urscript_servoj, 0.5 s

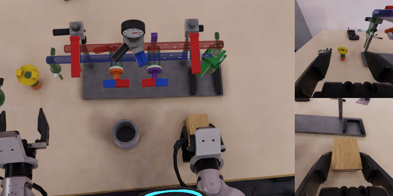R joints -2 -20 23 -44 41 47 -50, 262 -99 34, 87 2 -50, 2 -100 0, 57. L joints 18 54 25 -39 -63 19 17, 288 264 160, 99 2 -16, 2 -100 1, 71. Camera 82 29 927, 28 -2 -96, -6 -100 0
servoj([-0.0307, -0.3512, 0.4101, -0.7601, 0.7144, 0.8276, -0.8692]) # right
rq_move(79) # right
servoj([0.3128, 0.9407, 0.4384, -0.6726, -1.1043, 0.3330, 0.2944]) # left
rq_move(34) # left

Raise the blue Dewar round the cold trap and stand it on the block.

servoj([-0.0551, -0.3296, 0.3484, -0.8635, 0.8250, 0.9661, -0.9634]) # right
rq_move(77) # right
servoj([0.3109, 0.9437, 0.3627, -0.7305, -1.0792, 0.3487, 0.3138]) # left
rq_move(1) # left
